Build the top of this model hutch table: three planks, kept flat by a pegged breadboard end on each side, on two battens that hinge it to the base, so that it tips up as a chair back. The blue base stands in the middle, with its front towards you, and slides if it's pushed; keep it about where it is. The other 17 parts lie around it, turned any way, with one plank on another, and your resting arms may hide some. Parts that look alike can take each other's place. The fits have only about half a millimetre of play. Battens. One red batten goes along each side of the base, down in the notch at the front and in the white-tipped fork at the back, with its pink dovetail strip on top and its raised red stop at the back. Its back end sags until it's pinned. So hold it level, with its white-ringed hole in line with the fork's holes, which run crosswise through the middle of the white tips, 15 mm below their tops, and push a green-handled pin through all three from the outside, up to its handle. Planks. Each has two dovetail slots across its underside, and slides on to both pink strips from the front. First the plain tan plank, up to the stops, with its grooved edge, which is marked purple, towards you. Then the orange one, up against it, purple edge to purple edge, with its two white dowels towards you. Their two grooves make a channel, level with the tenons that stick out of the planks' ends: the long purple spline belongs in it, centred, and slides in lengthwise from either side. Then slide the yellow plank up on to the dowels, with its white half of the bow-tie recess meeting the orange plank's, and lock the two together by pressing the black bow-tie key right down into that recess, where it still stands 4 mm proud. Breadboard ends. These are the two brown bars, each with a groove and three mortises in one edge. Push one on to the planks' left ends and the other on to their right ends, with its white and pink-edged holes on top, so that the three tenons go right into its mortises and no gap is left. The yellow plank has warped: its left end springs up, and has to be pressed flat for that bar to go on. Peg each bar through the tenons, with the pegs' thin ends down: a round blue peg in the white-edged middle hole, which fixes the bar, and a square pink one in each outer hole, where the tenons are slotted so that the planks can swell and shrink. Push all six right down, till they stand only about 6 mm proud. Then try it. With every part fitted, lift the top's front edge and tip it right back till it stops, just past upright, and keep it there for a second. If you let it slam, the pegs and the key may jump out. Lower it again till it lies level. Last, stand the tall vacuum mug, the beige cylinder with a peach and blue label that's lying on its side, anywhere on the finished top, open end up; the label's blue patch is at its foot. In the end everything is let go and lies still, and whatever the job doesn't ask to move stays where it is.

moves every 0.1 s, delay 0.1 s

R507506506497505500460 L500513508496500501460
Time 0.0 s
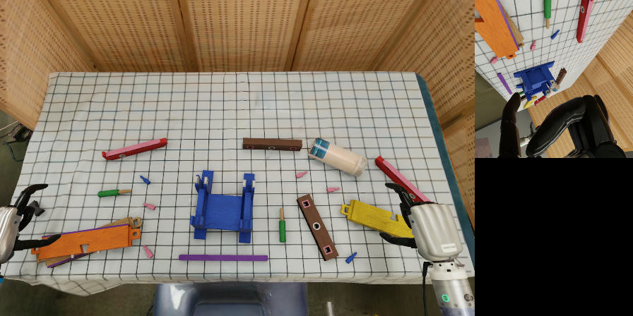C568 R584657283433564539502449586105e610592206 L395654282567559544484453587104e374588206

R515512512494509500460 L500526515492500502460
R515512514493510500460 L501529517491500503460
R516512514493510500471 L501528518491500503474
R516513514493510500486 L502529519490500502489
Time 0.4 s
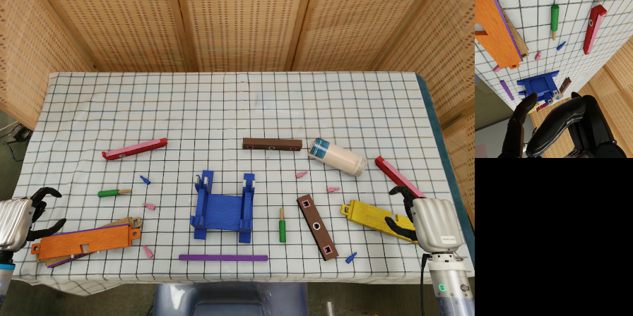C568 R590662288439568541513457590035e610592209 L395665288565567537485464592037e375589212

R515512513494510500500 L502527517491501502500
R514512514494510501500 L502528517491501503500
R515514515493511501500 L501530519491500503500
R513514513493510501500 L502527518492500502500
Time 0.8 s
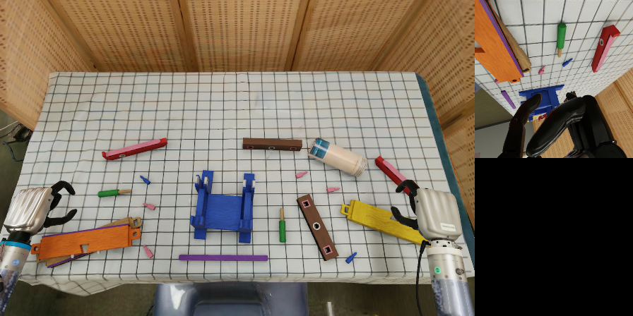C568 R597667293446572543525465590034e610592212 L395675294562573528487474596036e377591218

R512513513493509501500 L501528518491500502500
R515514515493510501500 L501530519490500503500
R514513515494510501500 L502527518491500503500
R515514514493510500500 L503528517492500502500
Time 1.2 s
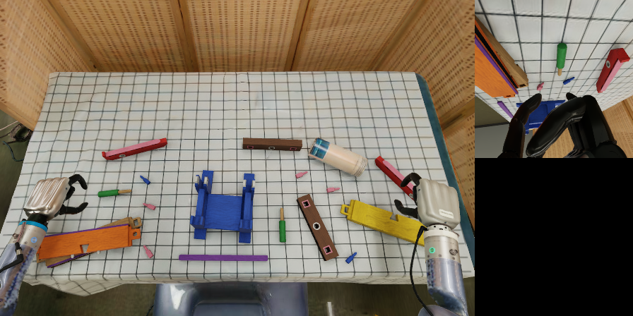C568 R604674299453577543540475588034e608592218 L394688302559579517487488599036e380595227

R516515515493511500500 L502530517491500502500
R513512514494510501500 L503526515492501502500
R515514516493511501500 L502522510495501501500
R520517519491514500500 L501524505497500501500
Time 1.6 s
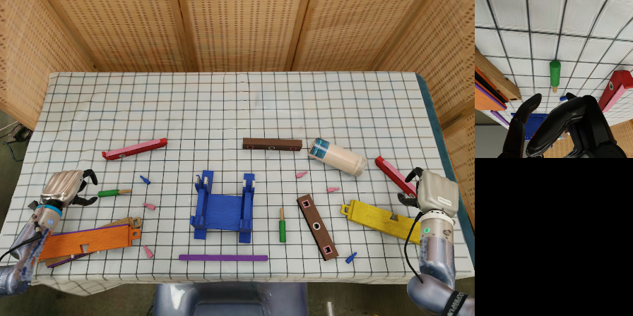C568 R610679303459581542551483584034e606593225 L395697307557581509488497599036e384598233

R512511514495509501500 L501517501
R511511514495509501500 L502506500
R519517515492512500500
R511511515495509501500
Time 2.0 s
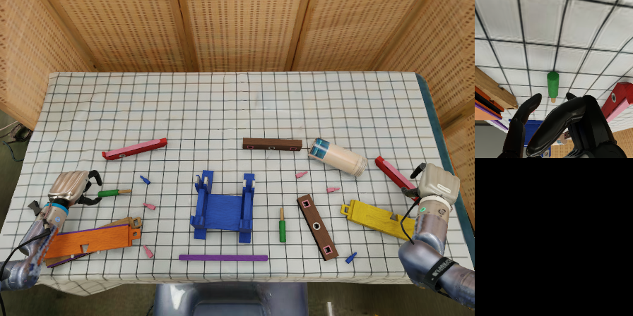C568 R618685309467586538564491576034e602595233 L395703308557582508488499599036e386602235

R509510512496507501500
R511512511495508500500
R510511512496508501500
R508509511497507501500
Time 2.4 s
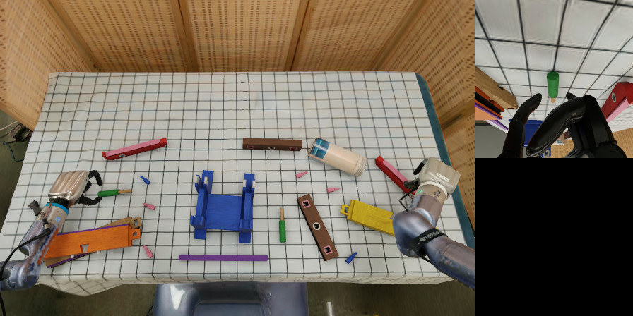C568 R623690314471589535573497568034e596598241 L395703308557582508488499599036e386602235

R504505506498504500500
R501505505
R501508503499501501500
R502508502499502501500
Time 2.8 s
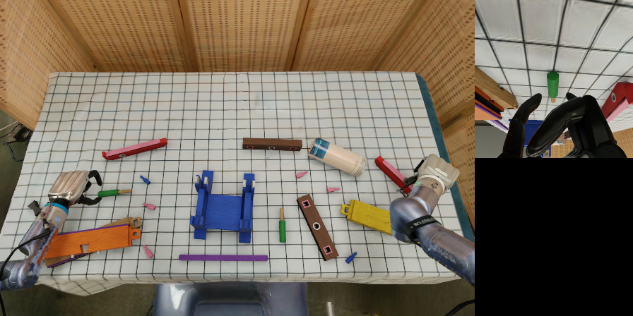C568 R625692316473590535576498565034e593600244 L395703308557582508488499599036e386602235

R501507503499502500500
R501507503
R501508503499501501500
R501506502
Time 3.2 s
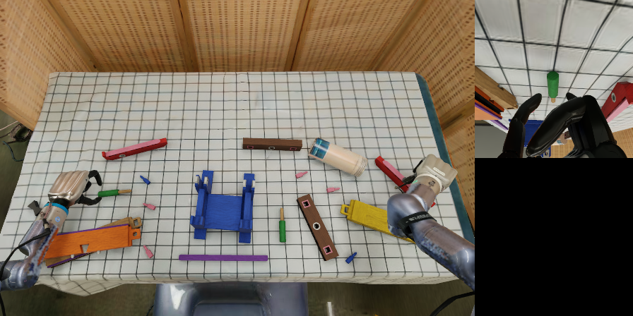C568 R626695317474590534578499563034e591603245 L395703308557582508488499599036e386602235

R500503502
R499501501
hold
hold
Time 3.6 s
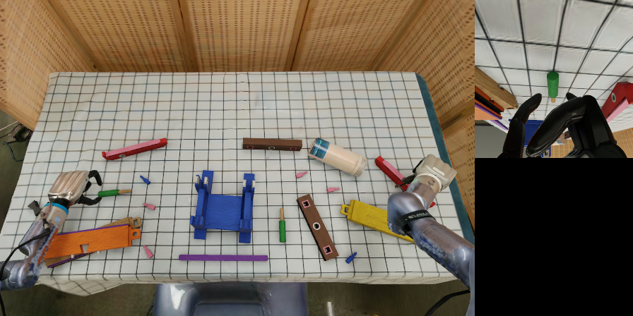C568 R626696317473590534578500563034e590604245 L395703308557582508488499599036e386603235

hold
R499508499 L499510499
R500513498 L498518498
R500511498 L499516496
R503510498 L500510497
R502512499499500499500 L500508499
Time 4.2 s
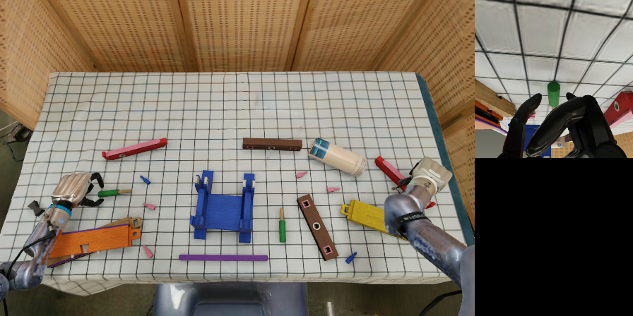C568 R626700317473590534578500563034e589608245 L394707308557582508488499599036e387607234

R500512498 L500507498
R500508500 L500506498
R501507500 L500506499
R500505500 L500504499
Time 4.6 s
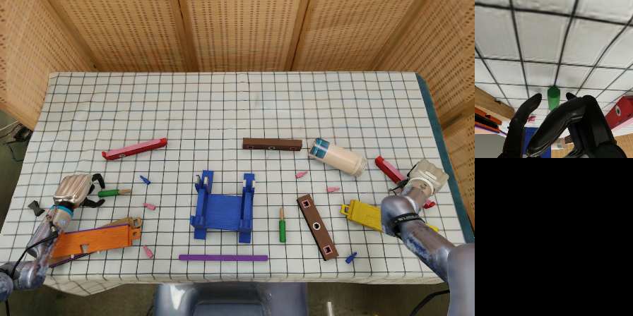C568 R626704316473591533578500562034e587611245 L394709308557582508488499599036e388609234

R500505500 L500503498
R501506500 L500502498
R500506500 L500501499
R500505500 L500501499
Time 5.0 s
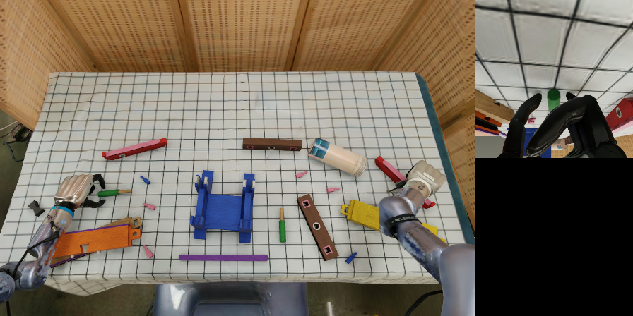C568 R626706316473591533578500563034e586613245 L394710308557582508488499599036e389610234

R501504500
R501503500
hold
hold
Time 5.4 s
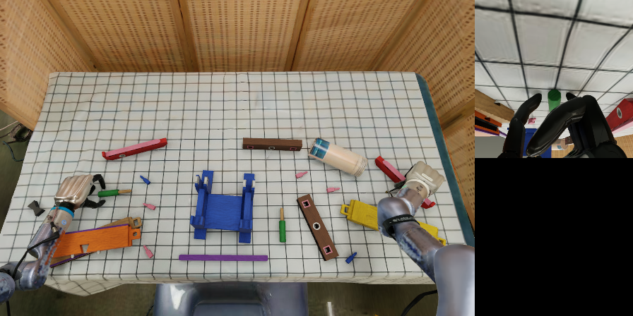C568 R626708316473591533578500563034e585615245 L394710307557582508488499599036e389610234

hold
R500500500500500500468 L500500500499500500472
R500500500500500500468 L500500500499500500472
R500500500500500500490 L500499501500500500494
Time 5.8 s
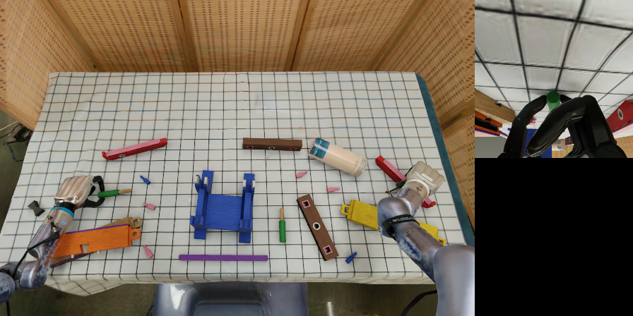C568 R626708316473591533578500563015e585615245 L394710307557582507488500599017e389610234

R500500500500500500490 L501499501500500500494
R500500500500500500490 L501499501500500500494
hold
hold
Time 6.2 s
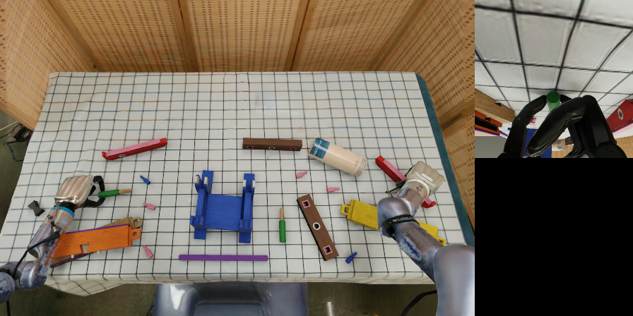C568 R626708316473591533578500563015e585614245 L395710307557582507488500599017e388609234

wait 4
R500488500 L500490501
R500476501 L500479502
R498464500501495499490 L513471504499501500490
R493459498501490500490 L526470504496503500490
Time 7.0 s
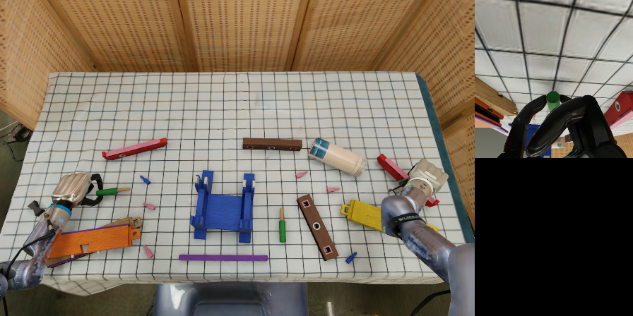C568 R625700317472590533576500565015e590607244 L396704308556583506488501599017e387603236

R489468496500487500490 L536476504495504498490
R489479495500487499490 L534482504495504499490
R486487495499487500490 L533488502495504499490
R486488496499487500490 L533488503495504499490
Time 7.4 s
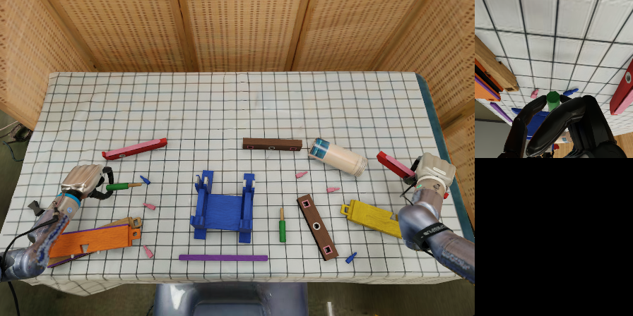C568 R620690315467590527563500578015e597596240 L410696310557582497494508600017e388592242

R487488497500487499490 L533489502495504500490
R487490496500487499490 L532489502495504500490
R486490495500487500490 L533489502494504500490
R485489496500487500490 L533489502494504500490
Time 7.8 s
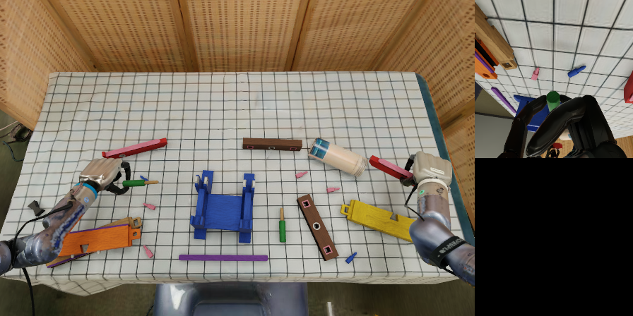C568 R615686313463591520548500588015e601590235 L423691311557581487499516599017e395585249

R485490497500487500490 L533489503495504500490
R483490498500487500490 L532490502495504500490
R482490497500486500490 L533489502495505500490
R483491498500487500490 L530490502496504500490
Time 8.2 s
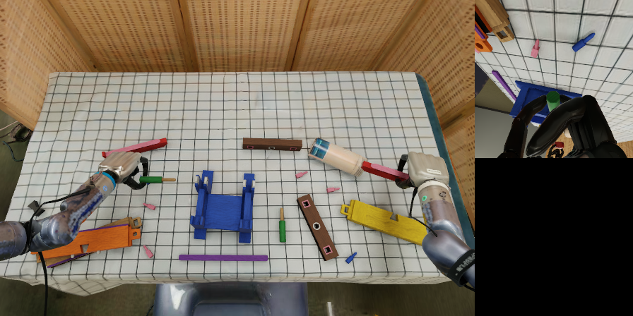C568 R607682312459590513530500595015e604587230 L437687312556580478505523597017e403578255

R479491496500485499490 L526495501497503500490
R473489496501482500490 L525500499497502501490
R468488496500480500490 L515503498
R469488495500480499490 L505502499
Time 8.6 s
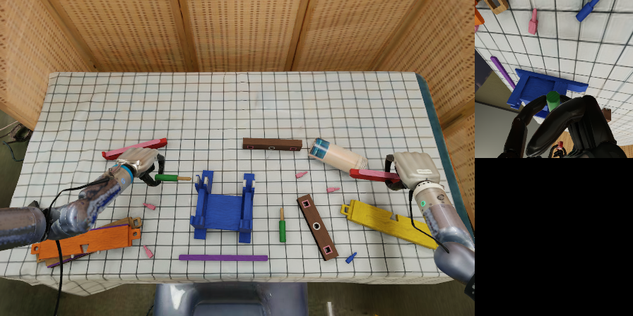C568 R597679310457590502506500600015e606585224 L447685313555579474509526596017e410574259

R466489497501481499490 L498502499
R466490497501482499490 L498501499
R476492499500488499490
R477493499500488499490
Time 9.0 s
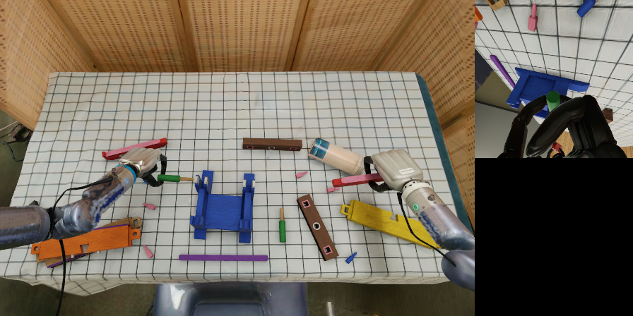C568 R585676308458591493483500599015e607584221 L446686312555579474508526596017e412574259

R469492498501485500490
R474493498501487499490
R473495497501488499490
R468494498501486499490
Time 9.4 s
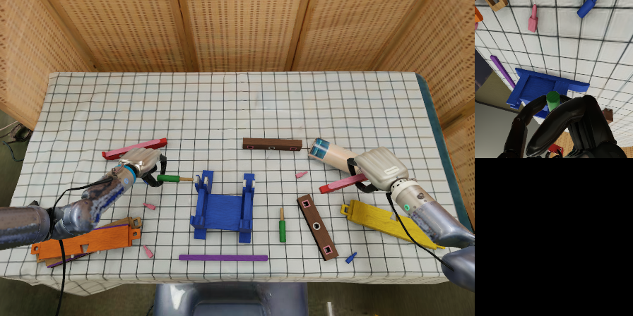C568 R574674307459590486467500594015e607583221 L446686312555579474508526596017e412574259

R469494499501486499490
R470495498501487498490
R468496498501487499490
R463495497500486500490
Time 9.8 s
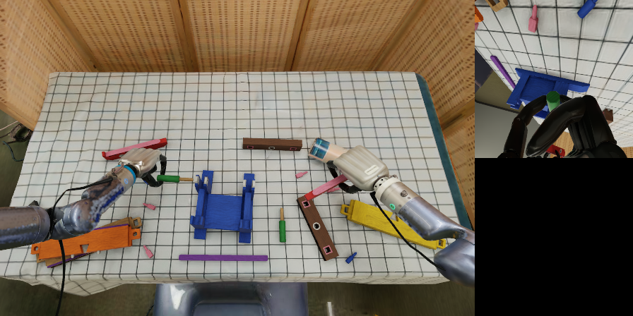C568 R562672306463590479452500588015e605581225 L446686312555579474508526596017e411574259

R464495498501486499490
R464495498501486499490
R462496497501486500490
R476497499501491500490
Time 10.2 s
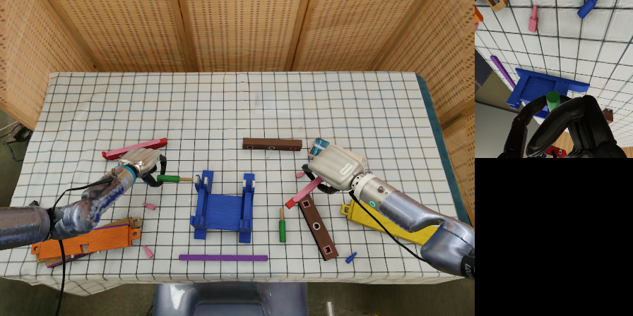C568 R546671304468591472434500575015e601579233 L446686312555579474508526596017e411574259

R477497499500492500490
R471498499500490500490
R461496498501488500490
R476498499501492500490
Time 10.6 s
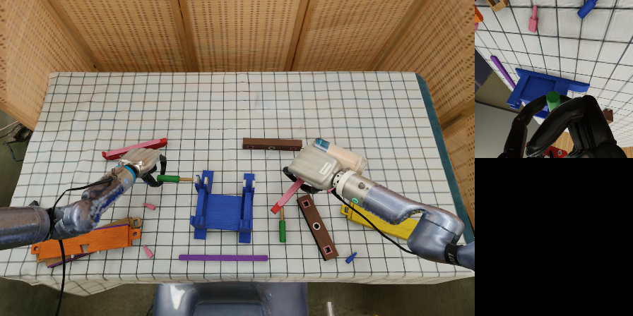C568 R536670304471590469426500568015e597578238 L446686312555579474508526596017e411574259

R476498498500492500490
R471499498500490499490
R461496498501488500490
R475498499501492500490
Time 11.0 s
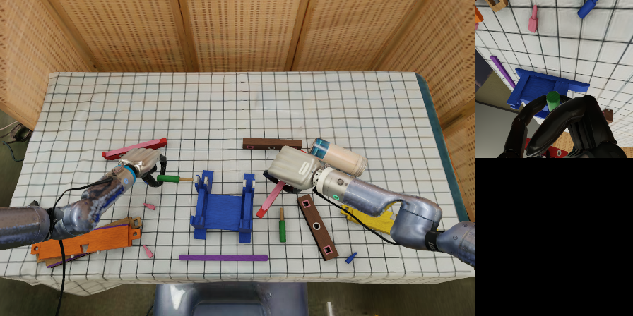C568 R523669302477591465417501556015e592578245 L446686312555579474508526596017e411574259

R476499498501493500490
R470499498500491500490
R461497497500488501490
R475498499501492500490
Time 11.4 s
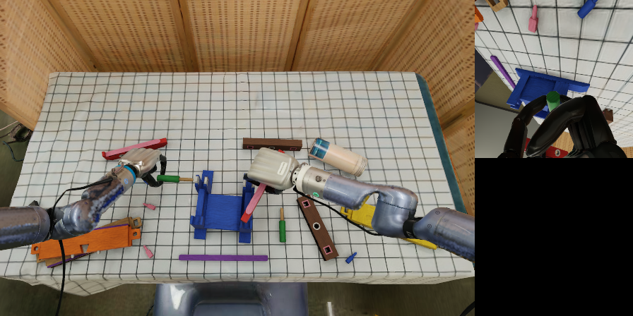C568 R511669301480590462411500546015e585578251 L446686312555579474508526596017e411574259

R476499498501492500490
R470500498500491500490
R461498497501489500490
R474499498501492500490
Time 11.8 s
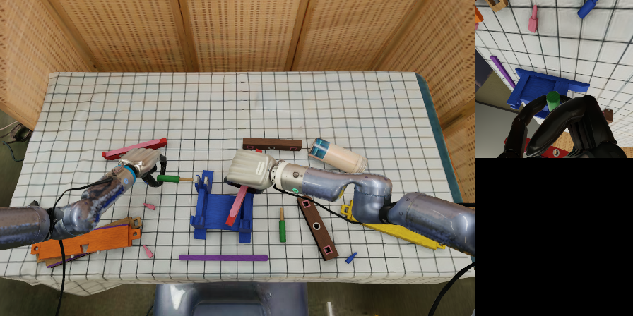C568 R502669300484590460407500537015e578578256 L446686312555579474508526596017e411574259

R475500498501492500490
R470501499500491500490
R461499497500489501490
R475499498501492500490
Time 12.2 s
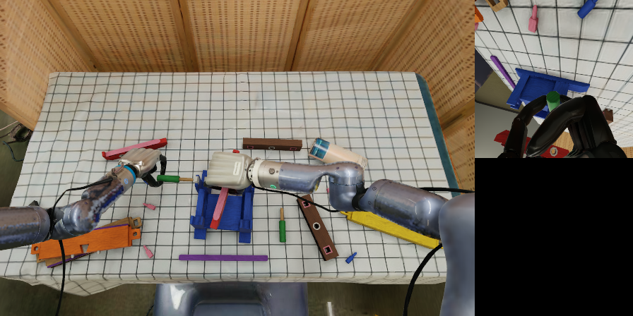C568 R488669299490590458403500524015e567579261 L446686312555579474508526596017e411574259

R478501498501493500490
R476502499501493500490
R473501497501492500490
R478501498500493500490
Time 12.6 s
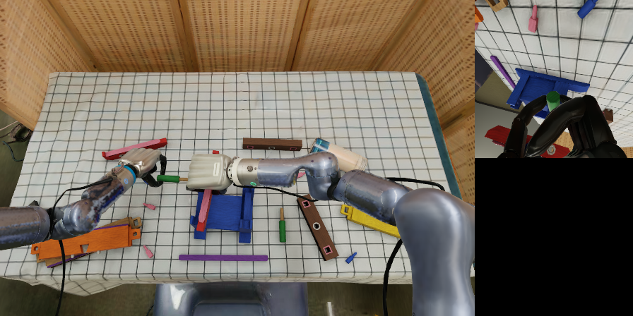C568 R480670299493591458401500516015e559581263 L446686312555579474508526596017e411574259

R483501499500495500490
R490505499501497500490
R494507499
R496508499500499500490
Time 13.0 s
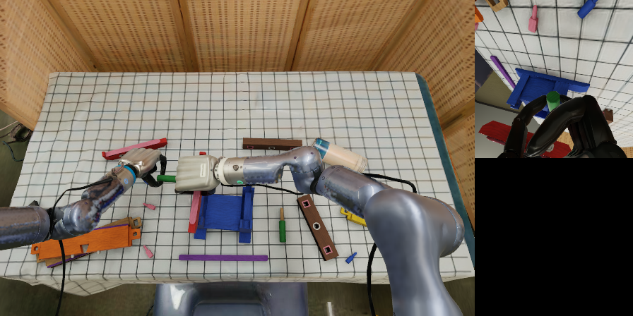C568 R474671298496591458401500510015e553583265 L446686312555579474508526596017e411574259

R497507501
R497506500500498500490
R497506499
R497505499
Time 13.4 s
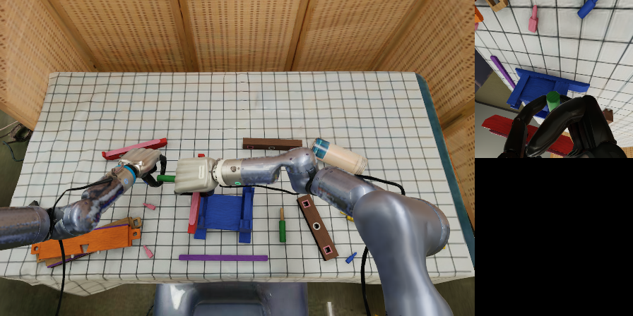C568 R473674298497591458400500509015e551586265 L446686312555579474508526596017e411574259

R498503499
hold
hold
hold
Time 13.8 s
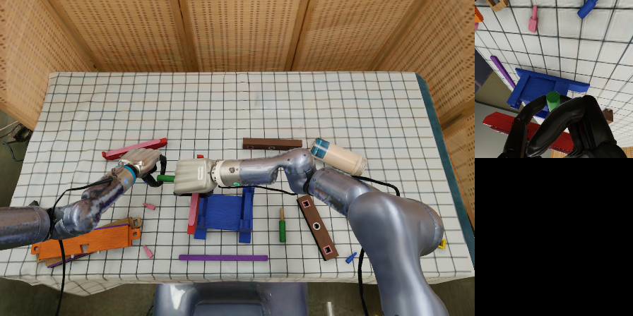C568 R473675298497591458400500509015e551587265 L446686312555579474508526596017e411574259

R502500500500501501490
R504502500
R502503500
R499504500
R498503500
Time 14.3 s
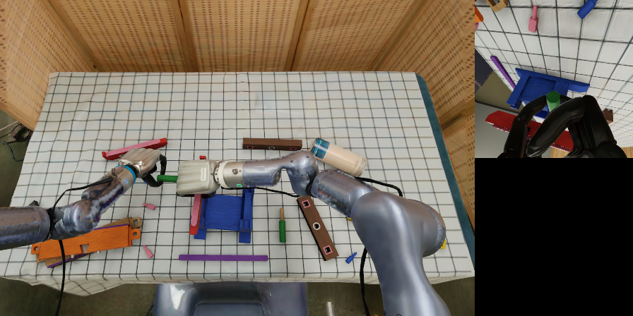C568 R474677298496591458400500509015e551588265 L446686312555579474508526596017e411574259

R499505499
R500506500
R501505500
R501503501
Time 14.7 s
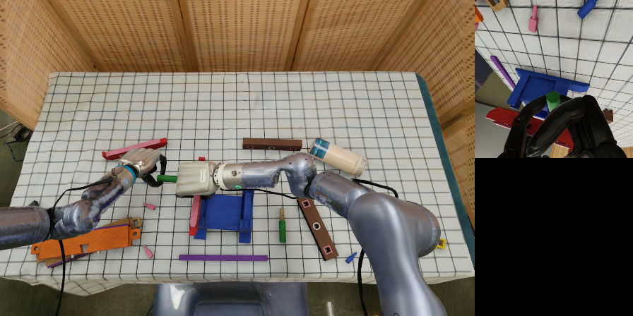C568 R473678297496591458400499509015e551590265 L446686312555579474508526596017e411574259

R501502501
hold
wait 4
R501504500
R501507500
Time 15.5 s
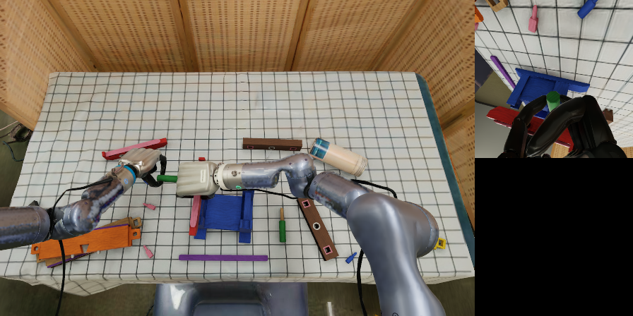C568 R473679298495591458400499509015e551591265 L446686312555579474508526596017e411574259

R501508501
R501508501
R501508500
R501508500
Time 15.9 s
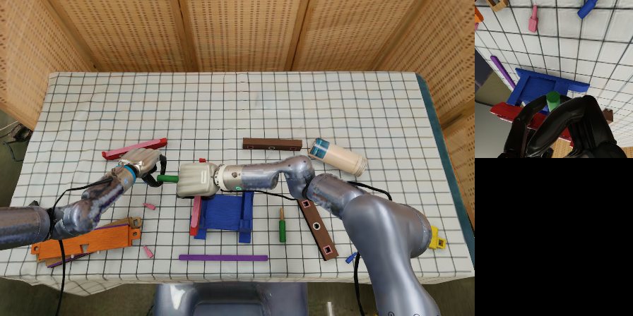C568 R473682298495591458400499510015e550593265 L446686312555579474508526596017e411574259

R501505500
R501502500
hold
hold
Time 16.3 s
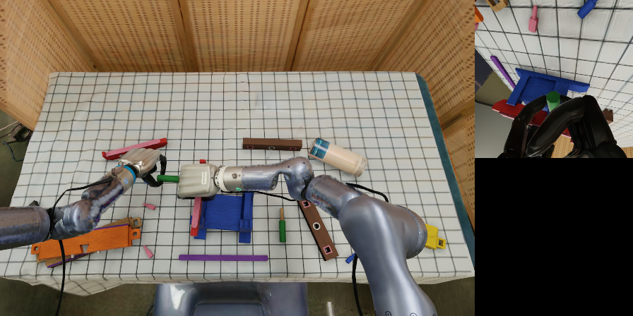C568 R473683298495590458400499510015e550595265 L446686312555579474508526596017e412574259

hold
R501502499 L503500500500501499490
R501503499 L505501499
R501502499 L508501499
L510500499
R501502500 L510500499
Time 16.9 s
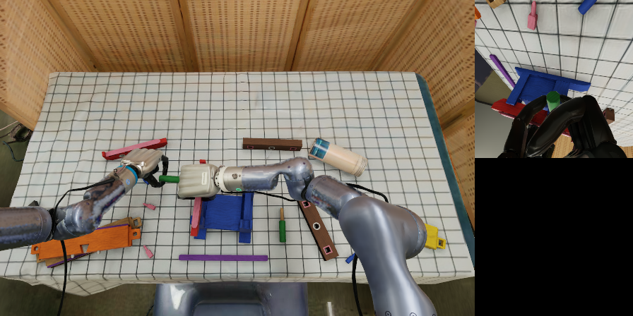C568 R473683298495591458400499510015e550595265 L448686312555579473509526596017e412575260

L509500499
L510500499
L513499498
L515499498
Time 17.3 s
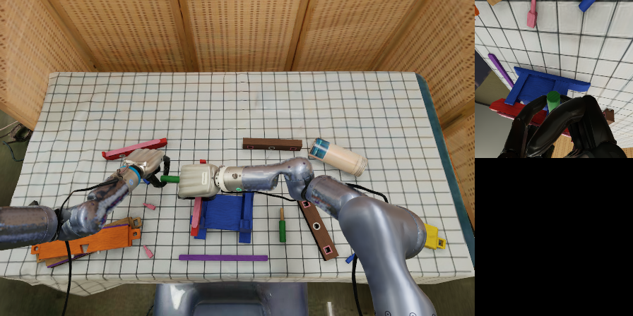C568 R473684298495591458400499510015e550595265 L449686312555579474508526596017e414575261

L511499499
L507500499
L506499499
L506499500
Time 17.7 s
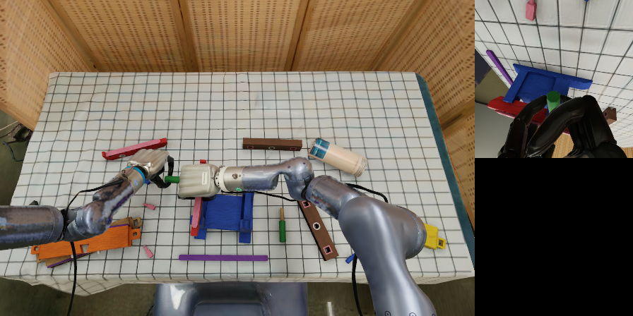C568 R473684298495591458400499510015e550595265 L451686312555579474508526596017e416575261

L506499500
L506499499
L506499499
L506499499
L506499499
L505499499
L505499500
L505499500
L505499499
L505499499
L501499500
L497499501
L495499501
L492500501
